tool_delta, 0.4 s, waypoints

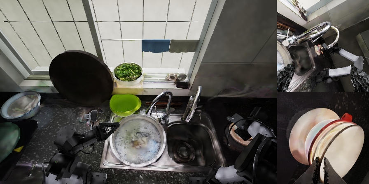R 589 730 341, 46 84 28, 73 -54 41, 10. L -109 535 281, 88 3 48, 25 -88 -40, 94. Camera 832, -1 74 67, 100 2 0

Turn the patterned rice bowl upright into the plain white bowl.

R499499497501501499517 L500500500500500500501
